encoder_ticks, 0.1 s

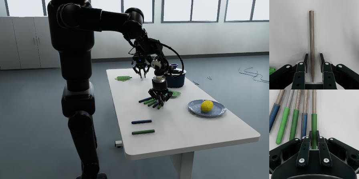R joints 81 -11 -42 55 -79 18 17, 429 -157 17, 18 24 -95, 80 -60 0, 13. L joints -74 10 75 -27 109 22 -36, 451 372 16, 18 6 -98, 94 -32 15, 27. Camera 69 -1220 509, 18 92 -35, 98 -19 0
2967,1922,1567,2674,1152,2251,2246,13,1212,2159,2904,1742,3291,2297,1637,27

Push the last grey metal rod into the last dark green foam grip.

2967,1922,1567,2674,1152,2251,2246,25,1212,2159,2904,1742,3291,2297,1636,0
